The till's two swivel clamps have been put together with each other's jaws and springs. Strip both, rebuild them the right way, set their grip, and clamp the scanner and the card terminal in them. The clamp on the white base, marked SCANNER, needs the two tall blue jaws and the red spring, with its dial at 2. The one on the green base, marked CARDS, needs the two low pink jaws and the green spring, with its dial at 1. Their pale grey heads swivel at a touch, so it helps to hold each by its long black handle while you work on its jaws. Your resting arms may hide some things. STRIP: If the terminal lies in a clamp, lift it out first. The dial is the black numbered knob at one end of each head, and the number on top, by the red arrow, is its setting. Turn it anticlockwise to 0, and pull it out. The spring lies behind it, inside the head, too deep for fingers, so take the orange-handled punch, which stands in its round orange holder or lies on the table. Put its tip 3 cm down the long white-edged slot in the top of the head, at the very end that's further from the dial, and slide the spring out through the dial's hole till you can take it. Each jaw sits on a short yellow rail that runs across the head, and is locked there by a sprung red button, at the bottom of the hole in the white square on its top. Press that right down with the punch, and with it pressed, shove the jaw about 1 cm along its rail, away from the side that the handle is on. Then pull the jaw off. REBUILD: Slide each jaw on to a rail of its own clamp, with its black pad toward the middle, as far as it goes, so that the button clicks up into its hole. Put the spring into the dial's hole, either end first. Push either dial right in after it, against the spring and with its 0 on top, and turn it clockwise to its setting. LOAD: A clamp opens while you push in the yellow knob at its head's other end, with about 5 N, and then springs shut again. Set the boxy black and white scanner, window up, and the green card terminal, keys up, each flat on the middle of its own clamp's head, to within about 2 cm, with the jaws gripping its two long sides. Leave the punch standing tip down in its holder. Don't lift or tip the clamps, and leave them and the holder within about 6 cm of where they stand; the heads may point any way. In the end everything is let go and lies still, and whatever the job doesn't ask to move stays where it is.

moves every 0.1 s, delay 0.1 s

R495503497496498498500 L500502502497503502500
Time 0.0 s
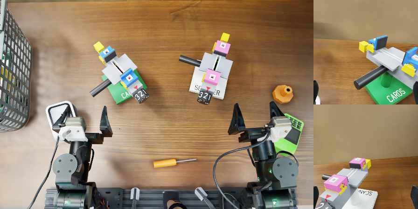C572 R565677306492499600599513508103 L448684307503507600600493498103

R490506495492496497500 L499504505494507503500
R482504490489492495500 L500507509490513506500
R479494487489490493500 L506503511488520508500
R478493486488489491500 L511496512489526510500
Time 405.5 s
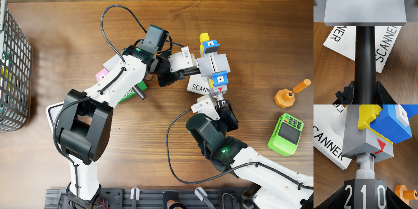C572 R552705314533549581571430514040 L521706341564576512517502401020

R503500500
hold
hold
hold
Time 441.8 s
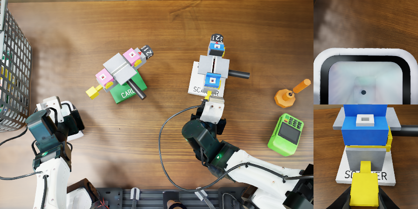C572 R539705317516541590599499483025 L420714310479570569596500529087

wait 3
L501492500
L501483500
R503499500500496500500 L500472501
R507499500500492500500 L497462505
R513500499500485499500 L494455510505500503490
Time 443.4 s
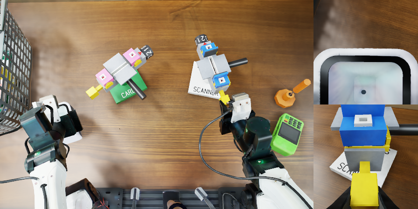C572 R554705317470542586594500533024 L421705308480573565595500530087

R516499509501476499500 L497482508505500502490
R515499510501476499500 L500493504
R515499511501476499500 L501498502
R512499510502480499500
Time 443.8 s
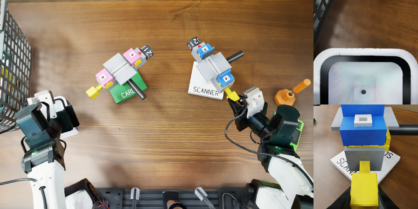C572 R560705320450542576584500555024 L420701309479570568595500530087

R509498509502484499500
R502501508502490500500
R497503509502494500500
R494504509501497500500
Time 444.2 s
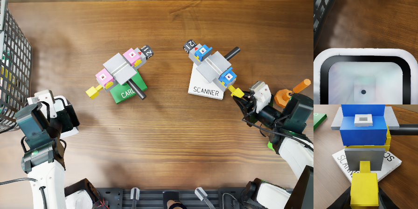C572 R562705322442541570577500564024 L420700310479570568595500530087

R494504510
R493504510
R492504511
R491504511
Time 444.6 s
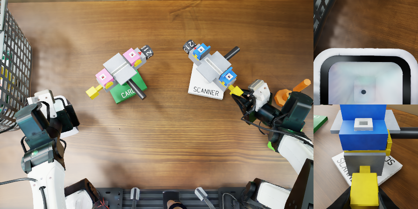C572 R561705324441540570576500565024 L420700310479570568595500530087

R491504511
R493504509
R495504507
R495504506
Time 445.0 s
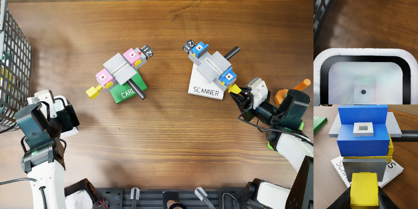C572 R560705325441540570576500565024 L420700310479570568595500530087

R495504506
R496504506
R496504506
R496504506
R496504506
R496504506
R496504506
R496504506
R496504506
R496504506
R496504506 L501497491500505500490
R496504506 L502495483500509500490
R496504506 L512487477501516501490
R496504506 L524480478503522502490
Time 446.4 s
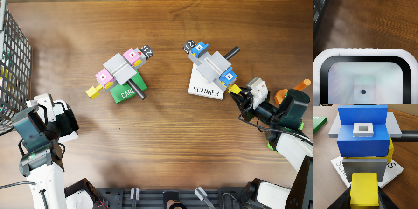C572 R560705325441540570576500565024 L420701304482574565596500527087

R496504506 L526480485505522502490
R496504506 L531479493506521502490
R496504506 L537480495505520501490
R496504506 L543481494504520500490
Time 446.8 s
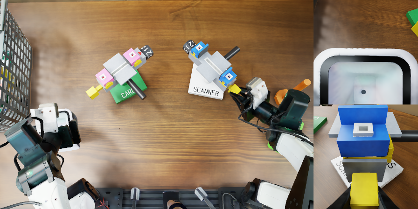C572 R560705325441540570576500565024 L429695297493573568600501509087

R496504506 L534484497504515499490
R496504506 L534486499503513499490
R496504506 L538486500502512499490
R496504506 L542487499501511499490
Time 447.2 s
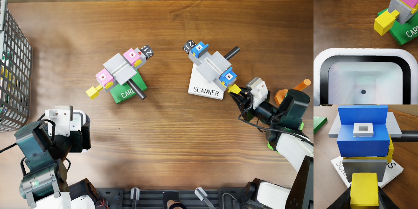C572 R560705325441540570576500565024 L442690296506570571599502490087

R496504506 L526490498501505499490
R496504506 L523491500500502499490
R496504506 L527492501500502500490
R496504506 L535490503500504499490
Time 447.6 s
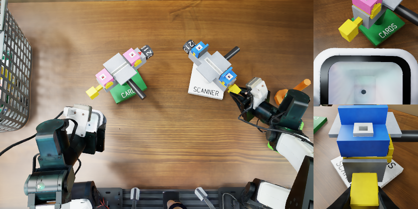C572 R560705325441540570576500565024 L455686296516569570597502476087

R496504506 L521494503
R496504506 L519493507499498500490
R496504506 L523491509500500501490
R496504506 L532489511501503500490
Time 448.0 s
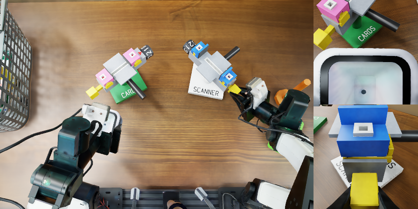C572 R560705325441540570576500565024 L466683296522571567595501468087

R496504506 L521492509
R496504506 L521493510501500500490
R496504506 L525491512502501500490
R496504506 L534489514502504500490
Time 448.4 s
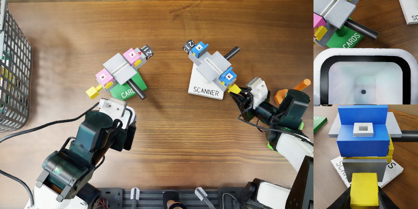C572 R560705325441540570576500565024 L477680299527570566593500462087

R496504506 L523492510
R496504506 L523493511502502500490
R496504506 L527493514502503501490
R496504506 L535489517502506500490
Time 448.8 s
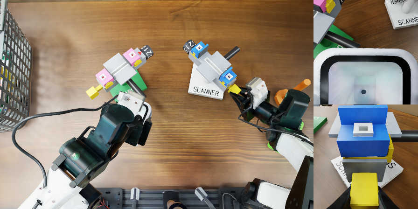C572 R560705325441540570576500565024 L487679302531571563590500456087

R496504506 L524493513501504500490
R496504506 L524494513501504500490
R496504506 L529494515502507500490
R496504506 L537492518502509500490
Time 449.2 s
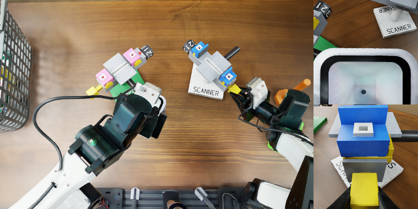C572 R560705325441540570576500565024 L497677307534570562587500451087

R496504506 L527495512501508501490
R496504506 L527496513501509501490
R496504506 L531496516501511500490
R496504506 L538495520501513500490
